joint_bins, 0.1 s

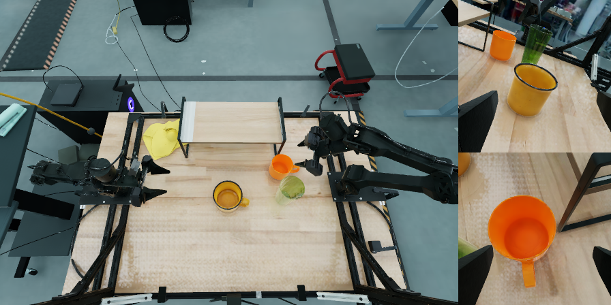R joints -34 44 37 -47 -12 -13, 94 -252 151, 14 59 -80, 96 -27 -3, 80. L joints -8 0 8 -18 -5 -23, -18 231 188, -4 -98 -17, -94 -2 35, 80. Camera -255 19 914, 43 -1 -90, -1 -100 0

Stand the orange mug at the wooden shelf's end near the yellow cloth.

123 132 125 131 114 109 255 128 128 128 128 128 128 255
